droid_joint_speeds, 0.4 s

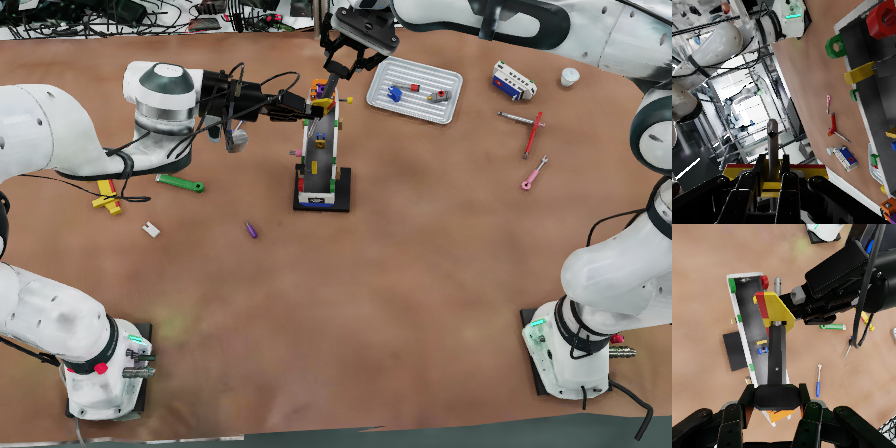R joints -13 20 63 -91 2 115 -117, 455 -20 424, -10 40 -91, 30 88 36, 48. L joints -23 -8 -15 -136 -101 126 -123, 370 29 391, -4 -96 -27, 37 23 -90, 20. Camera -271 20 1221, 43 -2 -90, -4 -100 0

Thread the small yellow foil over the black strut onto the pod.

[0.00, 0.00, 0.00, 0.00, 0.00, 0.00, 0.00, 0.90, 0.00, 0.02, 0.00, 0.02, 0.01, 0.00, 0.00, 1.00]
